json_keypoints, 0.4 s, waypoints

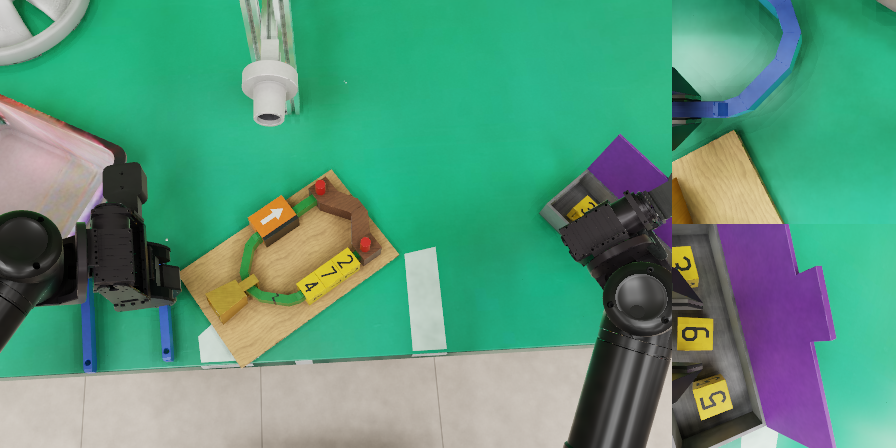R 486 -406 63, 21 -46 -86, -92 -40 -1, 43. L 441 240 28, 2 -1 -100, 10 -99 1, 12. Camera 207 4 978, 33 -1 -94, -4 -100 0
{"right": {"points": [460.1, -350.7, 166.5, 514.7, -393.7, 63.7, 456.7, -418.8, 62.8]}, "left": {"points": [438.2, 240.8, 147.9, 442.6, 223.7, 28.1, 439.3, 255.6, 27.7]}}

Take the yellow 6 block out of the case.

{"right": {"points": [467.7, -360.0, 138.4, 520.7, -403.7, 35.3, 464.3, -427.9, 34.9]}, "left": {"points": [438.1, 239.0, 142.5, 441.4, 227.7, 22.7, 439.4, 247.6, 22.4]}}
